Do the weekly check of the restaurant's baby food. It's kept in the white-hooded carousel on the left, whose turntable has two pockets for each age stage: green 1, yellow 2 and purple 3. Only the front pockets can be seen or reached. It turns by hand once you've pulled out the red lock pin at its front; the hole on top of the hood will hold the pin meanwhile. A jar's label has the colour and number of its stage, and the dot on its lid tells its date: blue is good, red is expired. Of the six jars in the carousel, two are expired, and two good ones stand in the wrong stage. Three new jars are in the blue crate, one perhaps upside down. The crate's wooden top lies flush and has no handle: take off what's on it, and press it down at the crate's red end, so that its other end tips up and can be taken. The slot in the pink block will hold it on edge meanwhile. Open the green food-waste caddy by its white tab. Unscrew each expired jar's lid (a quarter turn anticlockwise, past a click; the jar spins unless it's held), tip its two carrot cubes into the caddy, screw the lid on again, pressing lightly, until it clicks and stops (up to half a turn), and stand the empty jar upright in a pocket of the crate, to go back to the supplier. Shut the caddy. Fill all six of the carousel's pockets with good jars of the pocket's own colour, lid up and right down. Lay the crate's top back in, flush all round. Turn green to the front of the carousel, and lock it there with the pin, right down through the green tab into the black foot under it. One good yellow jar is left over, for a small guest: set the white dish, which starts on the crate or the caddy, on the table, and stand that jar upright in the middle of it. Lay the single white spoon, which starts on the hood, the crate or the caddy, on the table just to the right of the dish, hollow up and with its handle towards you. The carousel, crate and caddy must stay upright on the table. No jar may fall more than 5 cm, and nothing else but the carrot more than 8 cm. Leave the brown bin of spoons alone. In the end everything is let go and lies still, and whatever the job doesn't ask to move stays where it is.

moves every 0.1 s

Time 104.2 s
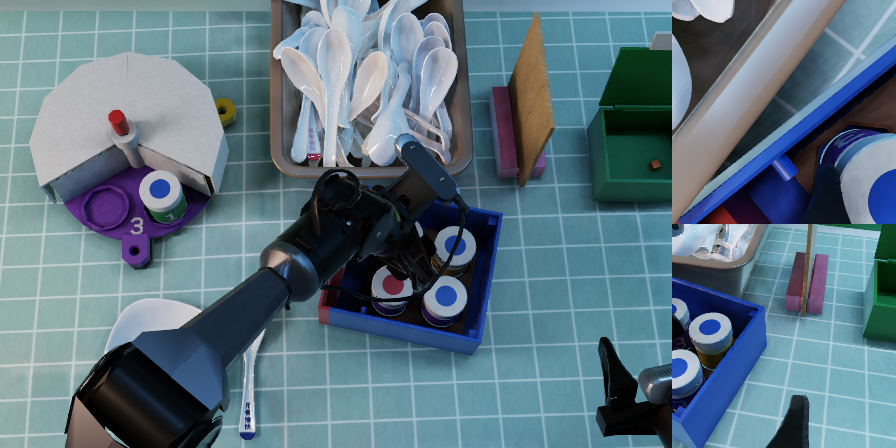C570 R575710300484549586598498520069 L522744334529593523563500422047

L499463499
L497443498
L497426500
L479435503501494499490
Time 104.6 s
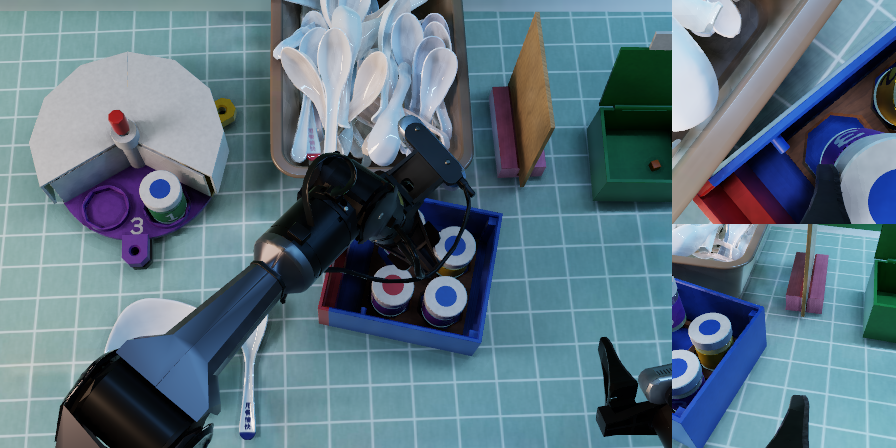C570 R575710300484549586598498520069 L521730333529593521562499422047

L460452506500489500490
L438470509500483501490
L426481510499479501490
L420486510500477501490
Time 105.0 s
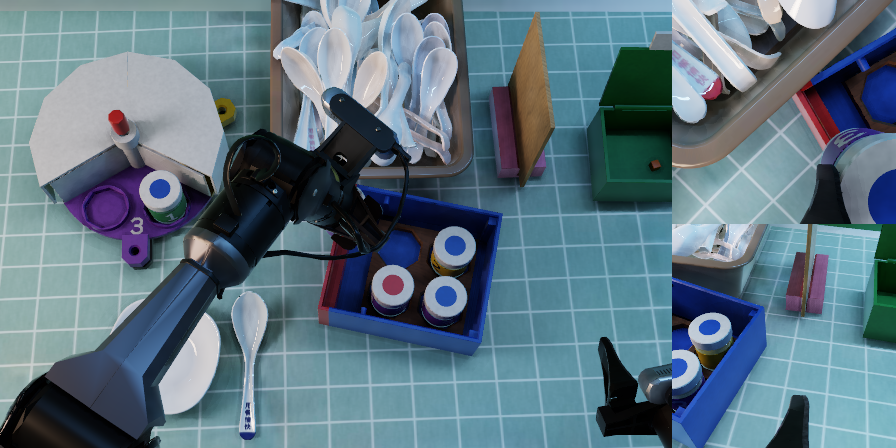C570 R575710300484549586598498520069 L502722335523594524576498435047

L420487512501476500490
L422487513503475500490
L422489513504475499490
L422491513504475499490
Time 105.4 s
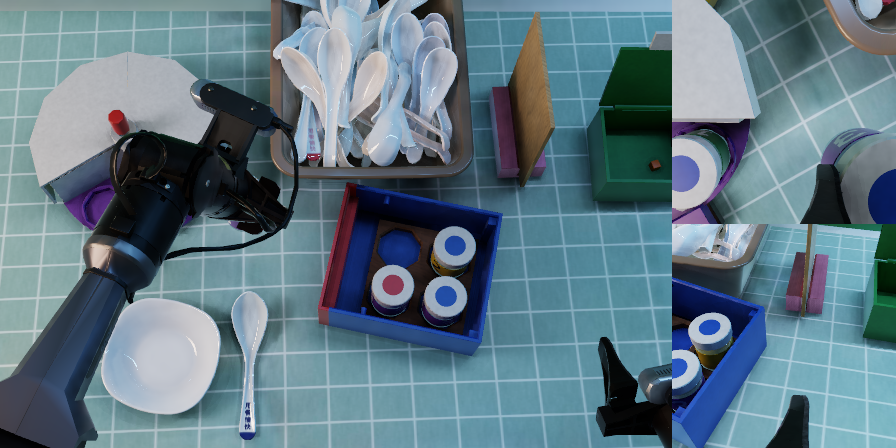C570 R575710300484549586598498520069 L475720338515594529591498459047

L421494513503474500490
L421496513503474500490
L422497513504474500490
L430499512504476500490
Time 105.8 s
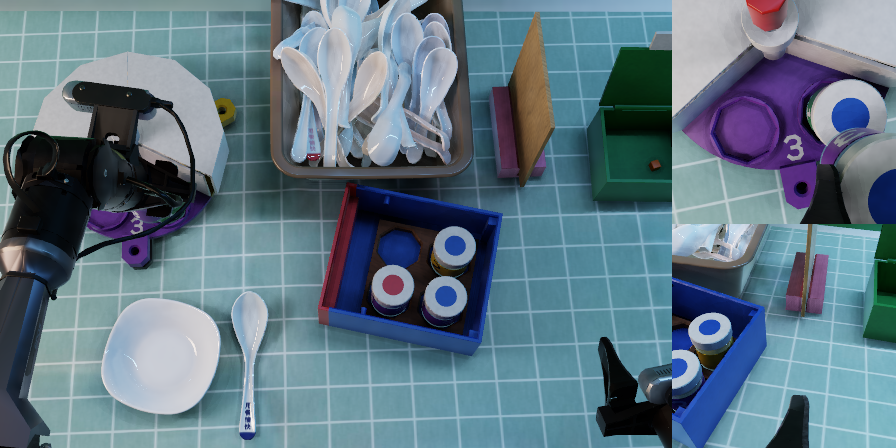C570 R575710300484549586598498520069 L449722341506594533599498488047

L438501511504478500490
L460506508504486501490
L478512506503493501490
L491509504502498501490
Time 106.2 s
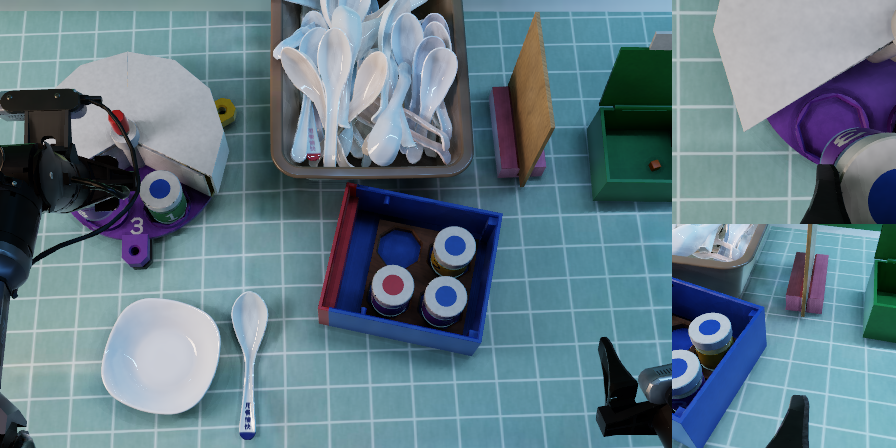C570 R575710300484549586598498520069 L436726342500594535600499503047

L497502504
L499496504
L499494504
L499495504
L499495504
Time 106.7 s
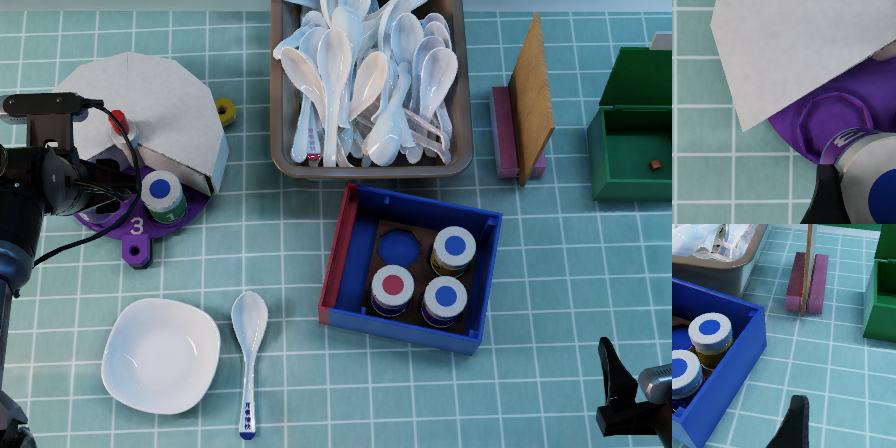C570 R575710300484549586598498520069 L436727342500594535600499504047

L499495504
L499495503
L499496503
L499496502
